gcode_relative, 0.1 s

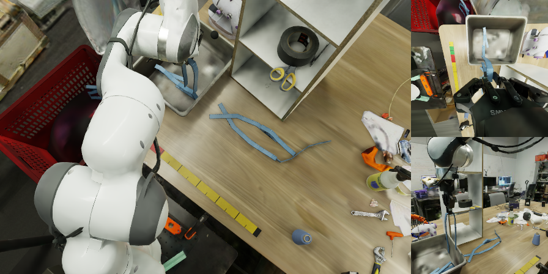R 569 253 398, 3 0 -100, 100 2 3, 19. Camera 224 -94 1320, 19 15 -97, 64 -77 1

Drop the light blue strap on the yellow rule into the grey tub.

G91 G1 X13.0 Y18.4 Z-14.6 A0.1 B0.0 C-0.2 S0.0
